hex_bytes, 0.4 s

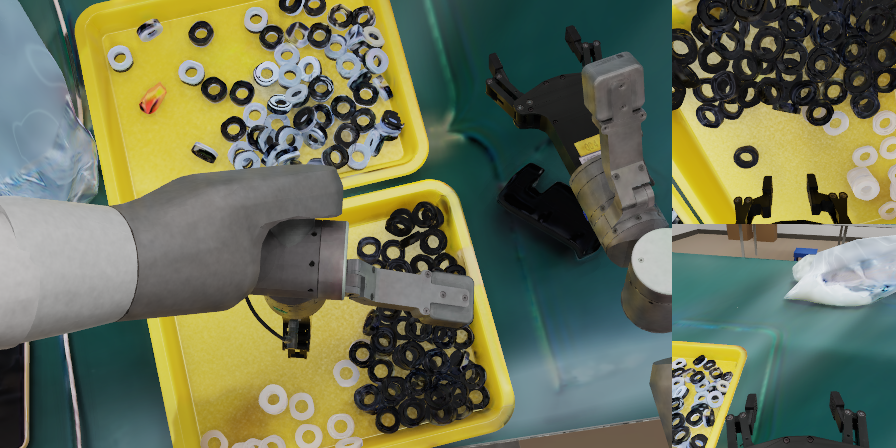R 188 957 395, -32 28 90, 94 -3 34, 70. L -33 1050 168, 0 100 0, -6 0 -100, 33. Camera 1098, 0 97 24, 100 0 0

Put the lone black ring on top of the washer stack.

80080080080080080000083A7058177FC8018018A6
